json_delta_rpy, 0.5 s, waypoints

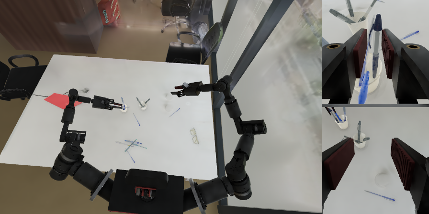R 609 -88 362, 31 68 -67, 91 -43 -1, 47. L 565 343 117, 12 -91 -40, -99 -8 -10, 18. Camera -91 -42 1367, 48 3 -88, 10 -99 2

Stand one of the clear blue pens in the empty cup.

{"right": {"position": {"x": 1.9, "y": -1.2, "z": 1.6}, "rotation": {"roll": -0.1, "pitch": 0.1, "yaw": -0.1}, "grip": 0.57}, "left": {"position": {"x": 24.0, "y": 51.7, "z": 139.8}, "rotation": {"roll": 18.0, "pitch": 7.1, "yaw": 1.9}, "grip": 0.58}}
